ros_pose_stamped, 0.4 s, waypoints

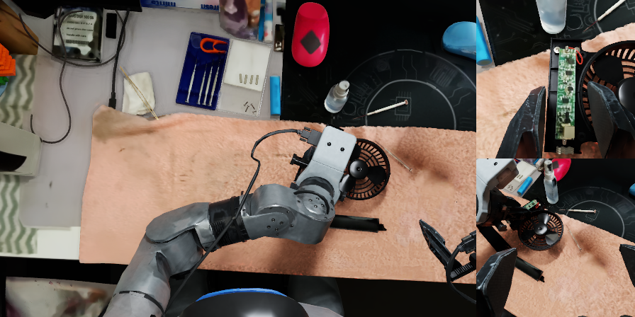R 159 -279 199, 74 33 -58, 37 -93 -5, 82. L 270 -138 64, 61 -28 -74, -43 -90 -1, 30. Camera 110 9 980, 17 -1 -98, -6 -100 0
right_pose: {position: {x: 0.1594, y: -0.2788, z: 0.1991}, orientation: {x: -0.875, y: -0.157, z: -0.444, w: 0.109}}
right_gripper: {position: 0.0822}
left_pose: {position: {x: 0.2697, y: -0.1379, z: 0.0640}, orientation: {x: 0.908, y: -0.210, z: 0.355, w: 0.074}}
left_gripper: {position: 0.0299}

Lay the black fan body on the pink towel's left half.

right_pose: {position: {x: 0.1595, y: -0.2787, z: 0.1992}, orientation: {x: -0.875, y: -0.157, z: -0.444, w: 0.109}}
left_pose: {position: {x: 0.2715, y: -0.1389, z: 0.1048}, orientation: {x: 0.909, y: -0.206, z: 0.354, w: 0.074}}
left_gripper: {position: 0.0000}
